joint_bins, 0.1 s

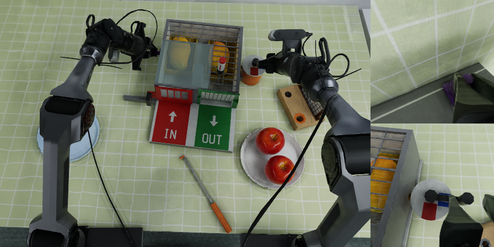R joints 5 110 -77 5 21 0, 507 -247 112, 63 5 -78, 6 -100 -1, 40. L joints -9 144 -128 -33 55 -72, 578 130 40, 33 -48 -81, 90 -9 42, 14. Camera -6 0 850, 38 2 -92, 4 -100 0

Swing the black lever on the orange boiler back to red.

128 129 127 128 127 128 102 128 128 128 128 128 128 0
